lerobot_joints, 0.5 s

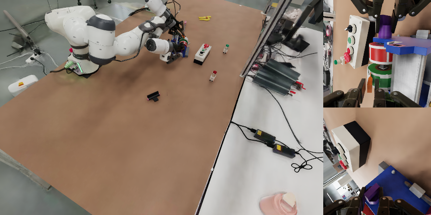R joints -35 79 70 -131 16 202 22, 507 -84 85, 27 83 -48, -63 -22 -74, 26. L joints -82 39 22 -96 40 123 -19, 458 6 141, 62 34 -71, -67 -23 -70, 19. Camera 859 -1163 863, -24 55 -80, 88 47 6
{"right_j1.pos": -34.6, "right_j2.pos": 79.2, "right_j3.pos": 70.3, "right_j4.pos": -130.8, "right_j5.pos": 16.2, "right_j6.pos": 202.4, "right_j7.pos": 22.3, "right_grip.pos": 30, "left_j1.pos": -82.0, "left_j2.pos": 39.3, "left_j3.pos": 21.9, "left_j4.pos": -95.5, "left_j5.pos": 39.5, "left_j6.pos": 122.7, "left_j7.pos": -19.3, "left_grip.pos": 22}

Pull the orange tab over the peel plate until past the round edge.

{"right_j1.pos": -34.6, "right_j2.pos": 79.2, "right_j3.pos": 70.3, "right_j4.pos": -130.8, "right_j5.pos": 16.2, "right_j6.pos": 202.4, "right_j7.pos": 22.3, "right_grip.pos": 0, "left_j1.pos": -82.1, "left_j2.pos": 38.5, "left_j3.pos": 22.0, "left_j4.pos": -96.9, "left_j5.pos": 40.5, "left_j6.pos": 123.4, "left_j7.pos": -20.5, "left_grip.pos": 21}
